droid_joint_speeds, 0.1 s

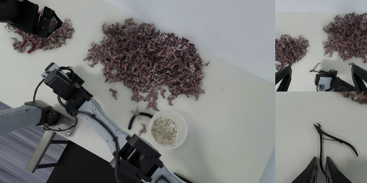R joints 76 155 131 -23 0 0, 159 344 14, 17 66 -73, 97 -24 0, 16. L joints 12 78 99 -85 7 11, 278 348 314, 47 -2 -88, 0 -100 2, 98. Camera 152 6 753, 13 6 -99, 45 -89 0

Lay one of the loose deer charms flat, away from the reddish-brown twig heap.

[0.01, -0.43, -0.48, -0.22, 0.23, 0.30, 0.82, 0.00, 0.00, 0.00, 0.00, 0.00, 0.00, 0.00]
